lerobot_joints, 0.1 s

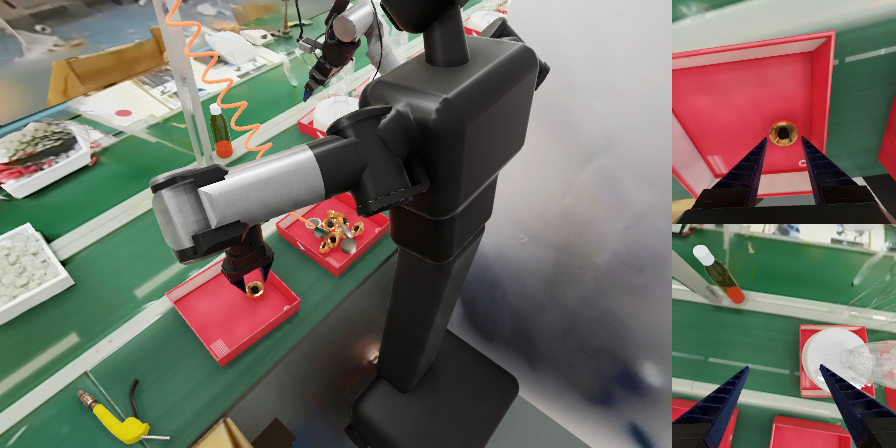R joints -48 -16 -6 -97 -16 104 -88, 533 -210 231, 53 9 -84, 17 -99 1, 103. L joints -51 80 -81 -115 66 55 43, 244 314 39, 0 0 -100, -18 -98 0, 52. Camera -317 657 942, 44 -51 -73, -74 -67 2
{"right_j1.pos": -48.2, "right_j2.pos": -16.3, "right_j3.pos": -5.8, "right_j4.pos": -96.6, "right_j5.pos": -16.4, "right_j6.pos": 103.5, "right_j7.pos": -87.6, "right_grip.pos": 100, "left_j1.pos": -51.3, "left_j2.pos": 80.0, "left_j3.pos": -81.3, "left_j4.pos": -114.7, "left_j5.pos": 66.1, "left_j6.pos": 55.3, "left_j7.pos": 43.2, "left_grip.pos": 51}

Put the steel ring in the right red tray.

{"right_j1.pos": -48.2, "right_j2.pos": -16.3, "right_j3.pos": -5.8, "right_j4.pos": -96.6, "right_j5.pos": -16.4, "right_j6.pos": 103.5, "right_j7.pos": -87.6, "right_grip.pos": 100, "left_j1.pos": -53.3, "left_j2.pos": 83.6, "left_j3.pos": -80.1, "left_j4.pos": -118.7, "left_j5.pos": 68.8, "left_j6.pos": 57.3, "left_j7.pos": 43.5, "left_grip.pos": 56}
